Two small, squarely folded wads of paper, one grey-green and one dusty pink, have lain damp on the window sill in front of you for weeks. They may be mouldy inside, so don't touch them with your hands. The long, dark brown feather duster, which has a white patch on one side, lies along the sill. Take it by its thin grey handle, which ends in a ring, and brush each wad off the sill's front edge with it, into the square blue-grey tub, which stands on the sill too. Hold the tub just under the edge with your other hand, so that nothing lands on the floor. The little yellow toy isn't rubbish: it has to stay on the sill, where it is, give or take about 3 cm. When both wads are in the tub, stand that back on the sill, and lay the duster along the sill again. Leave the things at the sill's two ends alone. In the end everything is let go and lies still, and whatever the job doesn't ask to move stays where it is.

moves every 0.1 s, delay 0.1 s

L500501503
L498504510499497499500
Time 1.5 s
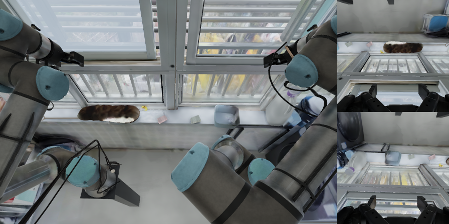C559 R605632385500588548400500500087 L401630387503588547400502502088

L495509521498493499500
L491517536496489498500
L485525551495484497500
L477537565493479496500
L467550577492475495500
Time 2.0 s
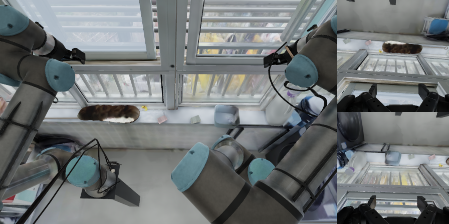C559 R605632385500588548400500500087 L399634395500590545400503494088

L454565587491471494500
L440582592490467494500
L449568572492474495500
L437583571492471494500
L424599567491469494500
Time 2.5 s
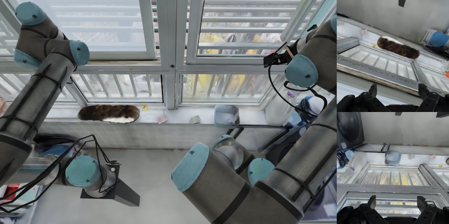C559 R605632385500588548400500500087 L385652419494593535406507465088

L436582552493475495500
L421602550492471494500
L440577534495479495500
L423600532494474494500
L440578522495480496500
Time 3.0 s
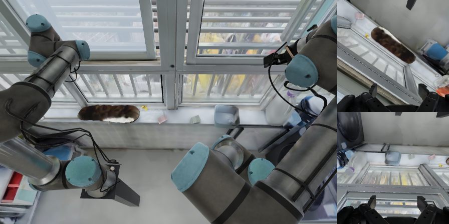C559 R605632385500588548400500500087 L365679434491596525420508440088

L422604518494475495500
L439582511495481496500
L421609504494475495500
L439585501496481496500
L423611491494475494500
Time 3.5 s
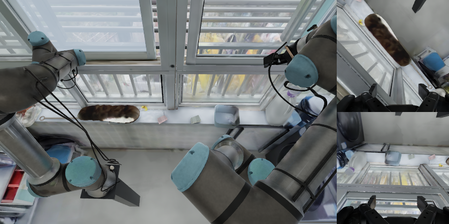C559 R605632385500588548400500500087 L344706439490598518436508423088

L441586491496481496500
L428611479495476495500
L446586482496482496500
L435609469495478495500
L431625456494475494500
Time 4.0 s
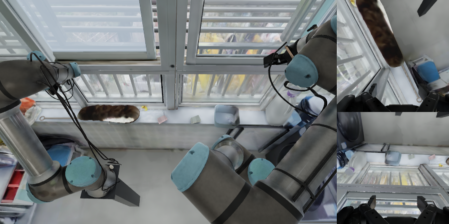C559 R605632385500588548400500500087 L324736435492599511455506411088

L444603462496479495500
L443613451495477495500
L447614443495477495500
L460590453496482496500
L463590449496482496500
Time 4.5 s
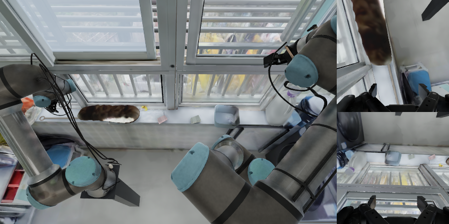C559 R605632385500588548400500500087 L307769422496600504478503403087

L469583450497483496500
L474575453497484496500
L480560461498487497500
L487541473499491498500
L493524484499495499500
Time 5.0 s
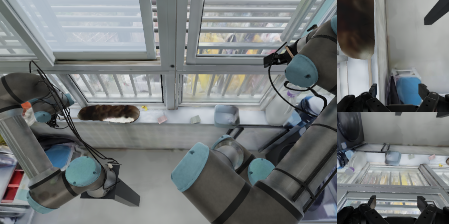C559 R605632385500588548400500500087 L298792407499600500494500400087

L496513492
L498506496
L499503498
L499502499
hold
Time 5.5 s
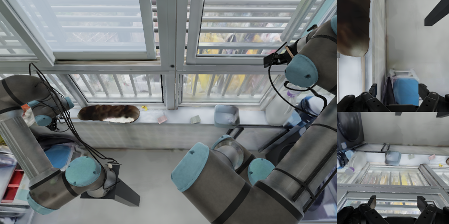C559 R605632385500588548400500500087 L297797404500600500497500400087

hold
R501501501
R505505505500502501500
R511512512499505503500
R519521520498508505500
R526531529497512507500
R532542537496515509500
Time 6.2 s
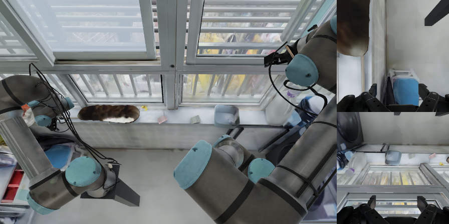C559 R607634387500588547400498503087 L297797404500600499498499400087

R537553544496519511500
R539565549495522512500
R540577553494525513500
R539590556493528514500
R536602557493530514500
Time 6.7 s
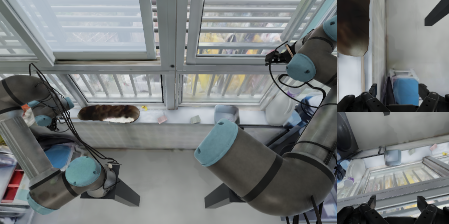C559 R618651401499590543403488523087 L297797404500600499498499400087

R531614556492532515500
R521591542494525511500
R516598538494527511500
R510606535494528511500
R505621533493532512500
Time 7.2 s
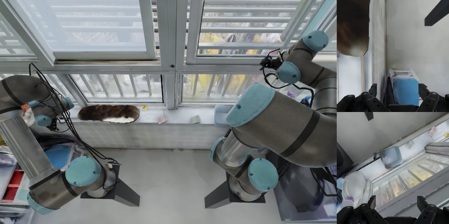C559 R627680416498593536417478551087 L297797404500600499498499400087

R502599524494526509500
R496607520493527509500
R490613514493529509500
R484624509493532510500
R485600505494526508500
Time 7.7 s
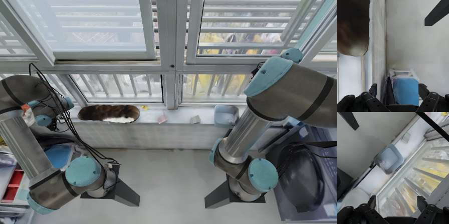C559 R627712424498595530438475575087 L297797404500600500498500400087

R480604499494527507500
R476605492494528507500
R471611486493530507500
R466614479493532506500
R463610473493532506500
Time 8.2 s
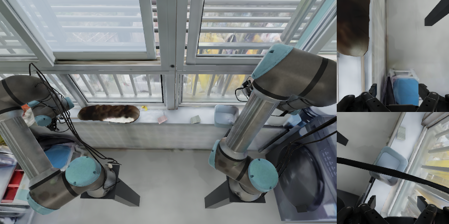C559 R621745424499597524465477591087 L297797404500600499498499400087

R462603468494530505500
R463593465494528504500
R466581464495526503500
R469569465496523503500
R473557468496519502500
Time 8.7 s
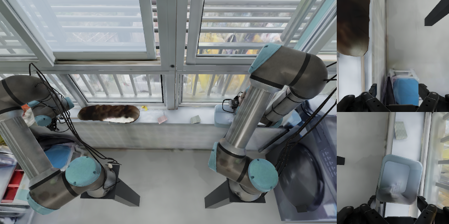C559 R611775415501598518495482598087 L297797404500600499498499400087

R478544473497515502500
R484531480498511501500
R490520487499507501500
R494511492499504500500
R497506496
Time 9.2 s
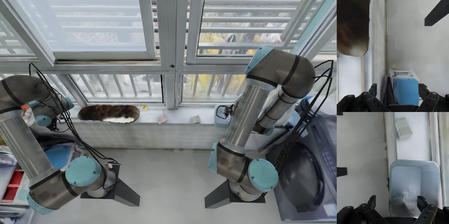C559 R605787407501599515511485598087 L297797404500600499498499400087

R498503498
R499502498
hold
hold
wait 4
R500505501500500500460 L501503506500500500460
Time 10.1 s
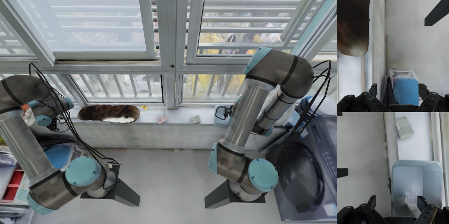C559 R604788406502599514512486598087 L297797404500600499498499400087

R499511501500501500460 L503505511500500500460
R499517501500501500460 L503508516500500500460
R500520502 L504511518
R500522501500502500460 L505512520500500500460
R500523501501502500475 L505512521500500500473
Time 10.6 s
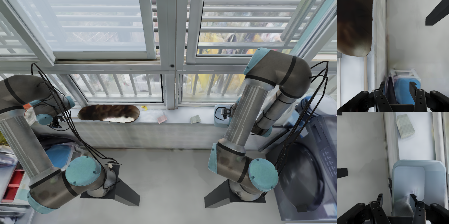C559 R604792406502599514512486598054 L298798407500600500497500400051

R500524501501502500489 L505513521500500500481
R500523501501502500488 L505512520500500500481
R500523502 L505512520
R500523503 L505512520
R500523504 L505513521
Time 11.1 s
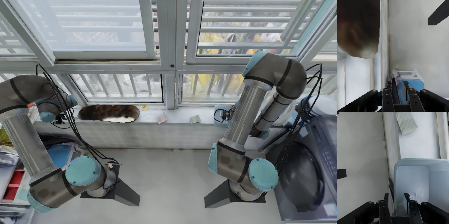C559 R604799406502599514514485598036 L299801414500600500497500400028

R500523505 L505513521
R500524505 L504513521
R500523505 L504512521
R500521505 L504512520
R501518504 L504512520
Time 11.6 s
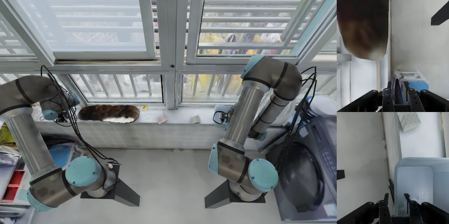C559 R604806407502599515515485598035 L300805420500600500497500400028

R501514503 L505513520
R501510503 L505514520
R501506502500500500464 L504515520
R500503502500500500464 L503517519
R500501502500500500464 L502518518
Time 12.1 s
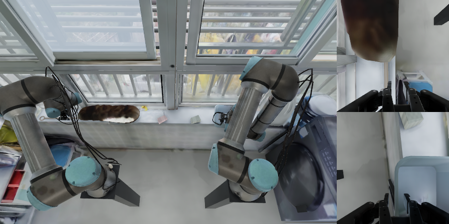C559 R604810408502599515515485598035 L301808426500600500497500400028

L502518518
R500500501500500500475 L502518517
R501500501500500500491 L502518517
R501500501500500500495 L501514512
R501500501500500500495 L501510508
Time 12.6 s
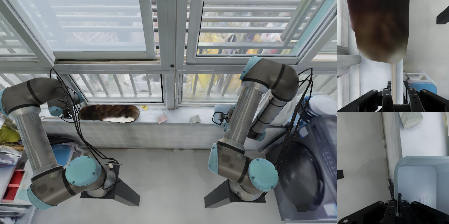C559 R604810408502599515515485598004 L301813432500600500497500400028

R500500500500500500495 L501506504
R500495499 L500504502
R499491498 L500502501
R498488498 L500501500
R498485498
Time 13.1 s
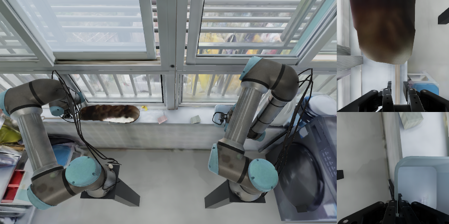C559 R604810408502599514515486598004 L302815434500600500497500400028

R499486498
R498487497
R497488497
R497489496
R496490496
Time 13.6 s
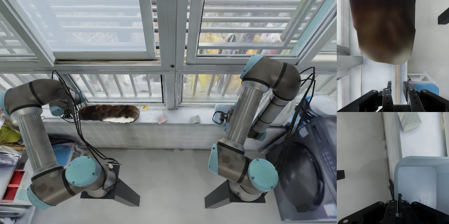C559 R603806407502599514515486598004 L302815433500600500497500400028

R496491496
R496492496
R497492497
R497493498
R498494498
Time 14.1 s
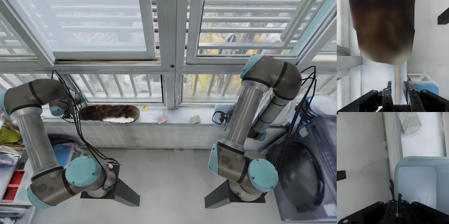C559 R602804405502599514515486598004 L302815433500600500497500400028

R498494498
R498495498
R498495498
R498495499
R498495499
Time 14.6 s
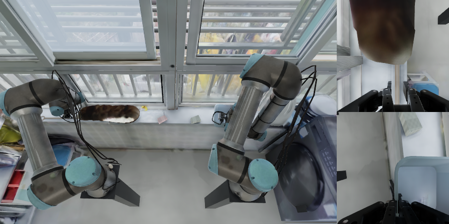C559 R601803405502599514515486598004 L302815433500600500497500400028

R498495499
R499495499
R499495498
R499495498
R498495498
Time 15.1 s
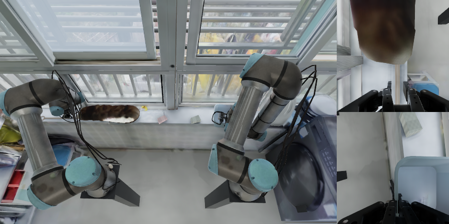C559 R601802404502599514515486598004 L302815434500600500497500400028

R498495498
R498496499
R499496500
R500497500
R500497500
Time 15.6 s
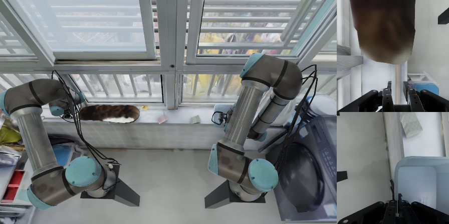C559 R600801403502599514515486598004 L302815434500600500497500400028

R500498500
hold
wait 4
R496501496 L500506499
R492501491500499500495 L500512499
R489501487 L500518499
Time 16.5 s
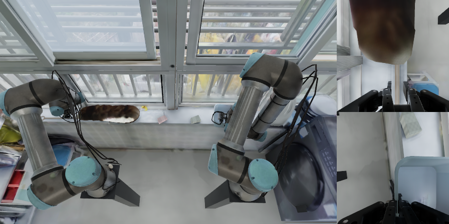C559 R600801403502599515515485598004 L302816433500600500497500400028

R486501483500498500495 L499521499
R485502481 L499522499
R484502481499497500495 L499519500
R484502480499497500495 L499515500
R484502480499497500495 L500512501
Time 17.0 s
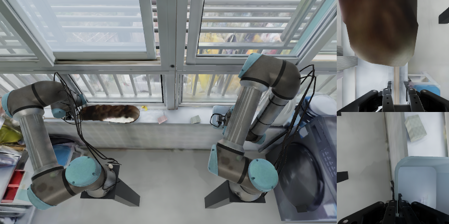C559 R596800399502599515513485598004 L302822433500600499497499400028

R484502480 L500507501501500500472
R484501480500498500495 L500504501501500500472
R484501480500498500495 L500502501500500500472
R483501480500498500495
R483502480500497500495 L499500501500500500488
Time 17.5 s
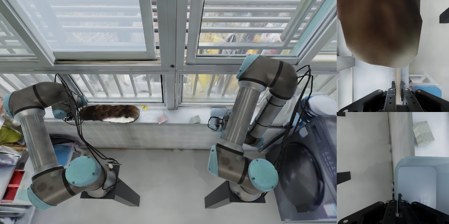C559 R592800393502599515511485598004 L302824433500600500497500400010

R483502479 L500500501500500500492
R484502480 L500500501500500500493
R484502480499498501495 L500496500500500500493
R484502480499498501495 L500492500500500500494
R483502480499498501495 L501487499
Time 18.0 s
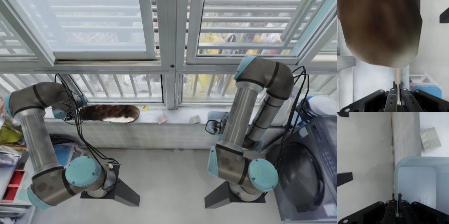C559 R588801388502599515508485598004 L302824433500600500497500400006

R482502480499497500495 L502481498500500499494
R483502481 L503478498500499498494
R482502482 L504476497500499497494
R481502482500498500495 L505476496500499496494
R480503483500498500495 L506476495500499496494
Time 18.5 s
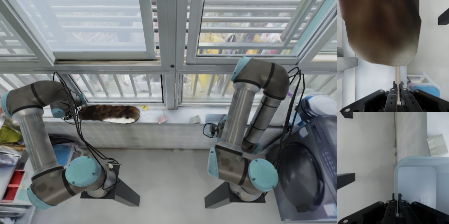C559 R583801382501599515506485599004 L302819432501600499498499400006

R480503483500497500495 L507476495500499496494
R480503484 L507476494501499496494
R480504485 L507476494501498496494
R479505487 L508476494501498496494
R478505488 L508476494500498496494
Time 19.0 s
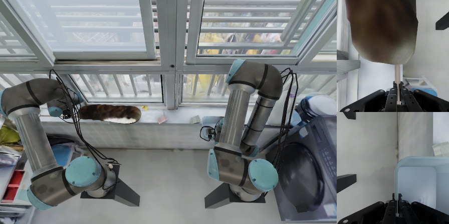C559 R577801378501599515504485599004 L305813430506600500499500400006

R477506489499499501495 L508476493500498496494
R478505489 L508477494500498496494
R477506491 L508477493500498496494
R477506493 L508477493500498497494
R476507494 L508477493500499497494
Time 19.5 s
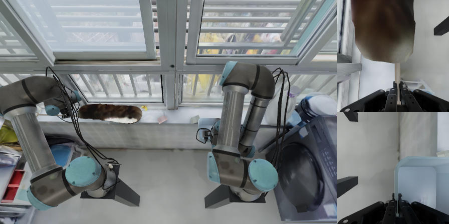C559 R571803375500599515503485599004 L307807428510600500501500400006

R476507496 L508476493500499497494
R477508497 L508477493500499497494
R477508497 L508477493501498497494
R477508498 L508478492501498497494
R477508499 L509478492501498497494
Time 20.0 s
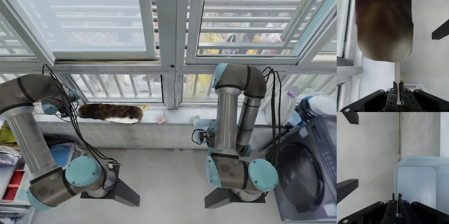C559 R564804374500599515503485599004 L310801426513599500502499400006

R476509500 L509477492500498496494
R476509500 L510477492500498496494
R476509500 L510477492500498496494
R476509500 L510477492500498497494
R478508500 L509478492500498497494
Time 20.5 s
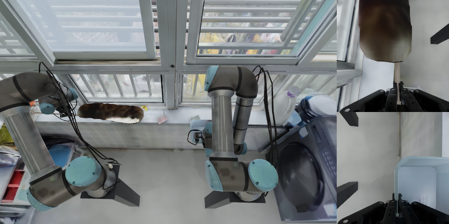C559 R557806374500599515503485599004 L313794424517599500504499400006

R478508501 L509479492500498497494
R477508501 L510479492501498497494
R477509501 L511479492501498497494
R476509501 L511479492501498497493
R476508501 L511479492501498497493
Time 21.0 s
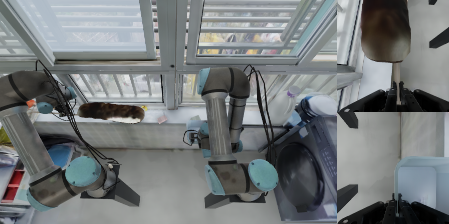C559 R550809374500599514503486599004 L316789422520598501506500400007

R476508501 L512478491500498497492
R476508501 L512478491500498497492
R478508501 L511480491500498497492
R478508502 L511480492500498497493
R478508502 L512480492501498497493
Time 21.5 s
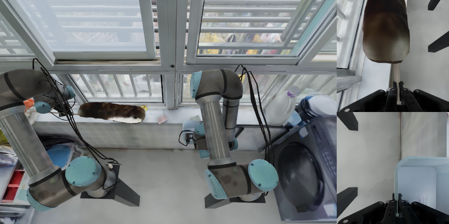C559 R543811374500599514503486599004 L319783419523597501508499400006

R477508502 L512480491501498497494
R477508502 L513480491501498497494
R476508502 L513480491501498497494
R476508502 L513480491500498497494
R476508502 L513480491500498497494
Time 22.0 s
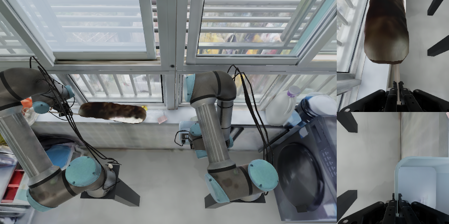C559 R536813375500599514503486599004 L323778417526597502510500400006

R478507502 L513481492500498497494
R478507502 L513481492501498497494
R478507502 L514481492501498497494
R477508502 L514481492501497497494
R476508502 L515481492501497497494
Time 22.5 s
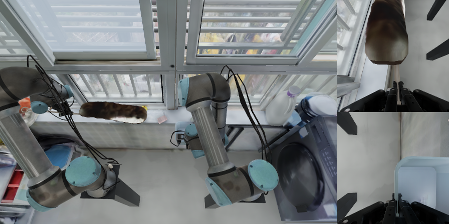C559 R529815375500599514503486599004 L327773414529596503512500401006

R476508502 L515481492500497497494
R476508501 L515481491500498497494
R476508501 L516480491500498497494
R478508500 L515482492501498497494
R478508500 L515482492501498497494
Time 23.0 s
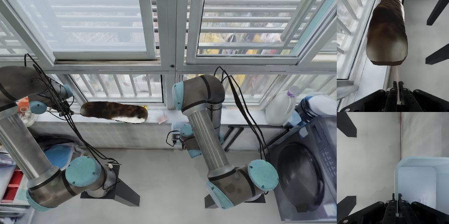C559 R522817376500599515503485599004 L331767412532595504515499401006

R478509500 L515482493501498497494
R478509501 L516482493501498497494
R477509501 L516482493501498497494
R478509501 L516482493501498497494
R479508500 L515483493501498497494
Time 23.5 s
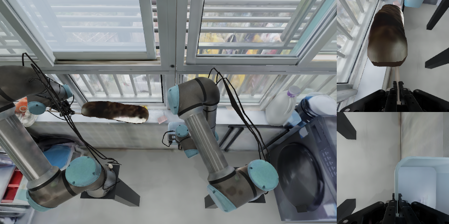C559 R515819376500599515503485599004 L335763409534594506517500401006

R481508500 L514484493
R482507500 L513486494
R484507500 L512487494500499498493
R487506500 L510489495
R489506500 L510490496
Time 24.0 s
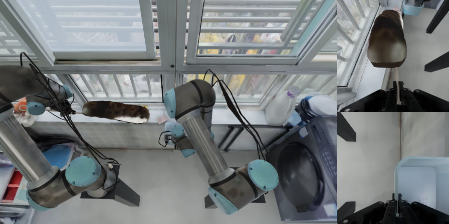C559 R509821377500599515503485599004 L339758407537593507518500402007

R490505500 L509491496500499499493
R490505500 L509491497
R491505499 L508492497501499499493
R492505499 L507492497
R492505499 L506493498501499499493
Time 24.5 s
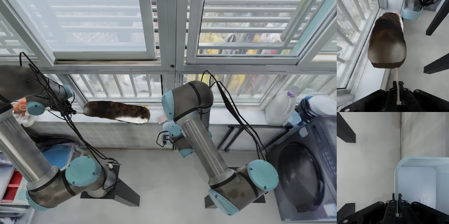C559 R506822377500599515503485599004 L342756406538592507519499402007

R493504499 L506493498
R494504500 L506493499
R495504500 L505494499500499499493
R495504499 L505494499
R496503499 L504495499
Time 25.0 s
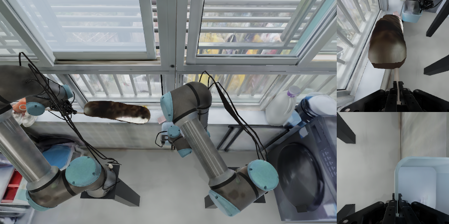C559 R504822377500599515503485599004 L343755406538592508520500402006

R496503499 L504495498
R496503499 L504495498
R497503499 L504496499
R497503499 L504496499501500499494
R497503499 L504496499
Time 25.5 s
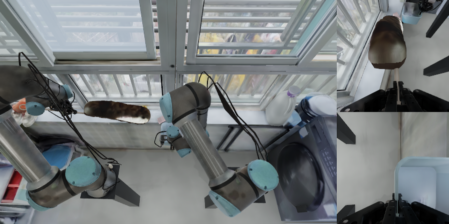C559 R502823377500599515503485599004 L344754405539592508521499402006

R497503499 L504496499
R497504499 L503495499
R497504499 L503495499
R497504499 L503495499
R497503499 L503496499
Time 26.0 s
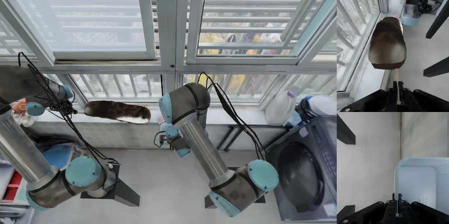C559 R501823377500599515503485599004 L345753405540592508521500402006

R498503499 L502497499
R499502499 L502498500
R500502499 L501498500
R501502499 L501498501
R501502499 L501498501
R501502499
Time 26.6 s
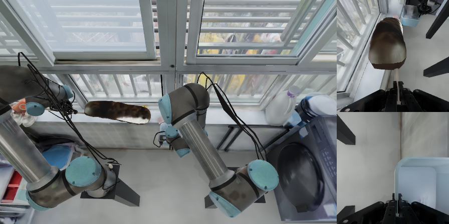C559 R500823377500599514503486599004 L345752405540591508521500402006

hold
hold
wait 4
R496504501 L505501500500498500494
R493508501 L511501500500496500494
R489513501 L517501500500496500494
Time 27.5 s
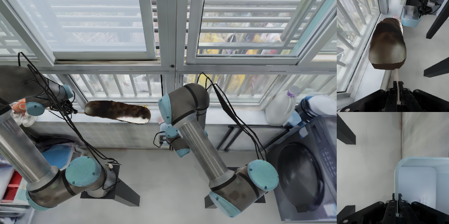C559 R500824377500599514503486599004 L346752405539591509521500402006

R486516501 L521500499500496500494
R485518501 L523500499
R485519501 L524499499
R484519501 L525499499
R484520501 L525500499500499500494
